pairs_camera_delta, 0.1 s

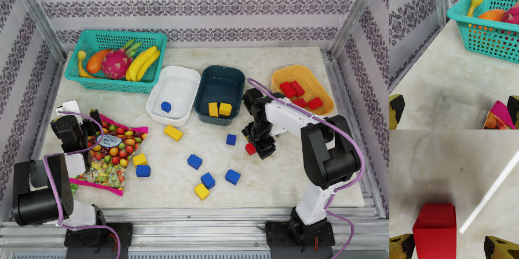R 210 60 1016, 3 52 85, 48 74 -47, 59. L -398 -45 1003, -31 -58 75, 94 -27 19, 93. Camera 953, -1 -49 -87

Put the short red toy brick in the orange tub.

R: position x=-4 y=-1 z=+14 rotation rx=+1.4 ry=-0.8 rz=+0.4 grip=-1 | L: position x=+0 y=+0 z=+0 rotation rx=+0.1 ry=+0.0 rz=+0.0
